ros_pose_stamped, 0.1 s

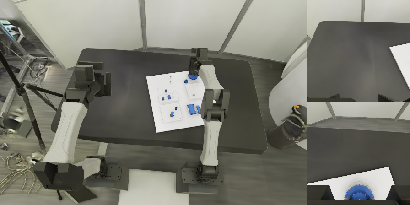R 595 -234 48, 64 2 -77, 1 -100 -1, 29. L 337 249 233, 75 0 -66, -1 -100 -1, 73. Camera -95 -15 934, 47 2 -88, 5 -100 0
right_pose: {position: {x: 0.5946, y: -0.2337, z: 0.0482}, orientation: {x: -0.940, y: -0.005, z: -0.342, w: 0.007}}
right_gripper: {position: 0.0295}
left_pose: {position: {x: 0.3375, y: 0.2492, z: 0.2329}, orientation: {x: -0.912, y: 0.006, z: -0.411, w: 0.003}}
left_gripper: {position: 0.0729}

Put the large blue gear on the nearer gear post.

right_pose: {position: {x: 0.5975, y: -0.2319, z: 0.0936}, orientation: {x: -0.934, y: -0.006, z: -0.358, w: 0.005}}
right_gripper: {position: 0.0000}
left_pose: {position: {x: 0.3375, y: 0.2491, z: 0.2328}, orientation: {x: -0.912, y: 0.006, z: -0.411, w: 0.003}}
left_gripper: {position: 0.0740}
